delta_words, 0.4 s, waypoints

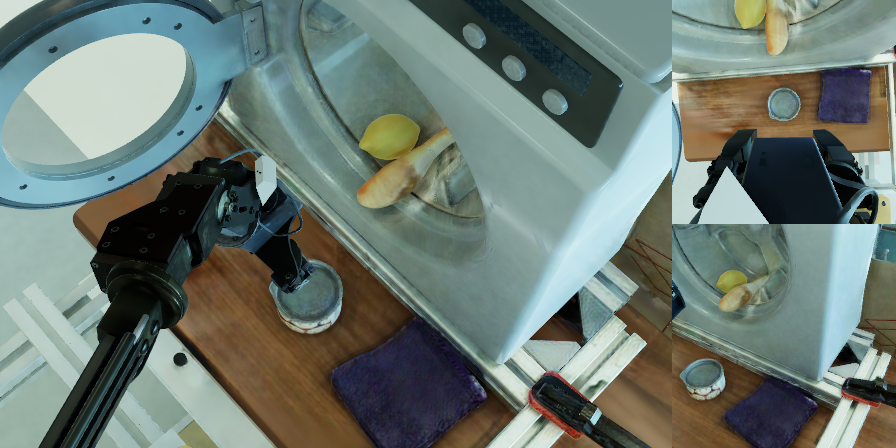R -49 690 316, 25 94 25, 63 4 -78, 51. Camera 895, 0 90 43, 100 0 0

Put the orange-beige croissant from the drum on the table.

R right 62 down 40 away 65 tipaway 9 ccw 1 tipright 15
